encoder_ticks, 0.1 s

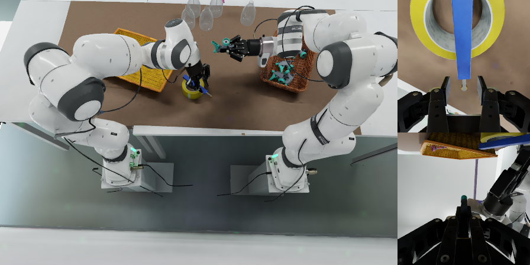R joints -4 8 13 -136 93 95 34, 436 -69 192, -8 100 -1, -100 -8 -2, 13. L joints -15 -8 -37 -138 -38 132 -70, 290 14 95, -22 -34 -91, 77 -64 6, 41. Camera -278 19 1054, 33 1 -94, 3 -100 0
2006,2143,2199,501,3102,3124,2431,13,1877,1961,1623,475,1617,3555,1252,41

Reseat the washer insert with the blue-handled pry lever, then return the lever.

2007,2138,2200,508,3097,3115,2457,0,1878,1967,1625,476,1617,3557,1258,40
